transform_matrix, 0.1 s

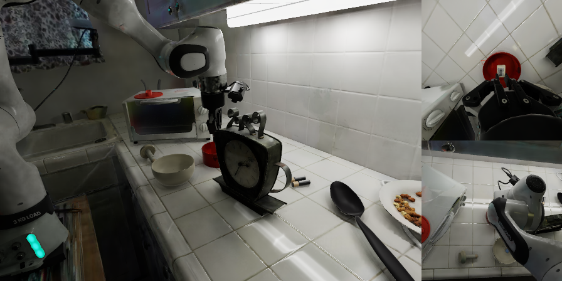R 566 -29 85, 7 6 -100, -69 -72 -9, 21. Camera 170 -694 381, 45 81 -37, 86 -51 -8
matrix: 0.723 -0.688 0.066 0.566 -0.691 -0.721 0.055 -0.029 0.009 -0.085 -0.996 0.085; gripper: 0.021

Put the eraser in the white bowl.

matrix: 0.731 -0.680 0.058 0.484 -0.682 -0.727 0.074 -0.030 -0.008 -0.093 -0.996 0.095; gripper: 0.000
